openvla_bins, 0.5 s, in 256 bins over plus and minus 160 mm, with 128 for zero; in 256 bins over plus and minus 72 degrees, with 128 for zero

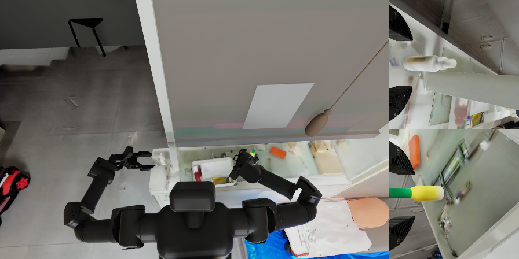R 348 157 1366, 43 -8 90, -78 -53 33, 64. L -264 192 1351, 80 6 59, 31 80 -51, 70. Camera 1331, 0 -53 -85

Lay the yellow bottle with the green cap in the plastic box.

141 127 157 128 127 126 117 128 128 128 128 128 128 169
